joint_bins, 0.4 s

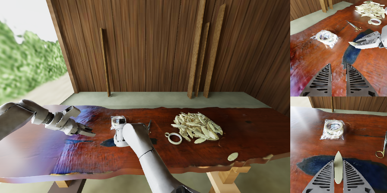R joints -33 25 -28 -82 18 -63 -38, 600 171 32, 63 19 -75, 24 -97 -4, 27. L joints 35 61 6 -90 -16 40 -66, 580 356 106, 43 -48 -77, -74 -67 0, 46. Base. Camera 40 23 638, 89 0 -46, 0 -100 0

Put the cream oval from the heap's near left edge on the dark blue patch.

134 114 117 134 158 140 113 44 128 128 128 128 128 128 128 98 128 128 128
